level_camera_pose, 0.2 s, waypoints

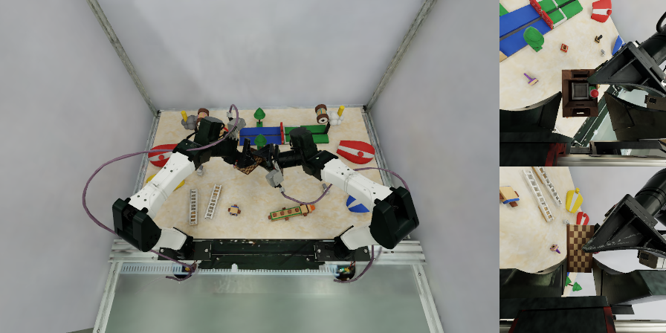R 2 733 443, -94 34 1, -32 -89 32, 48. L -40 730 443, 76 57 32, 62 -47 -63, 89. Camera 972, -3 87 49, 100 4 0
R501683361406534501468411532048 L490682361576557532562453437089

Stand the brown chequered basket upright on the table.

R501683361406534501468411532003 L492685363574558533564454438089
